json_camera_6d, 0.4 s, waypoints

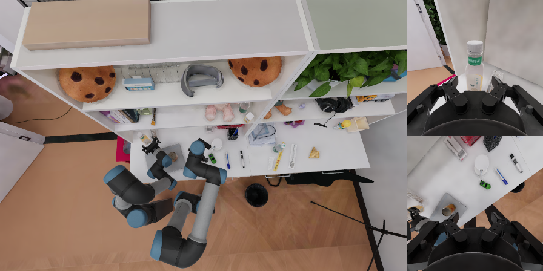R -36 140 1232, -2 28 96, 82 55 -14, 85. L -447 47 1469, -67 -49 56, 69 -70 20, 85. Camera 1553, 0 -28 -96
{"right": {"position": [-0.036, 0.140, 1.232], "rotation": [0.568, -0.788, 0.238, 0.823, 0.550, -0.143], "gripper": 0.085}, "left": {"position": [-0.447, 0.047, 1.469], "rotation": [-0.289, -0.519, -0.804, 0.687, -0.698, 0.203], "gripper": 0.085}}

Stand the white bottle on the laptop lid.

{"right": {"position": [-0.036, 0.141, 1.232], "rotation": [0.568, -0.788, 0.238, 0.823, 0.550, -0.143], "gripper": 0.085}, "left": {"position": [-0.483, 0.021, 1.499], "rotation": [-0.290, -0.516, -0.806, 0.686, -0.699, 0.201], "gripper": 0.085}}
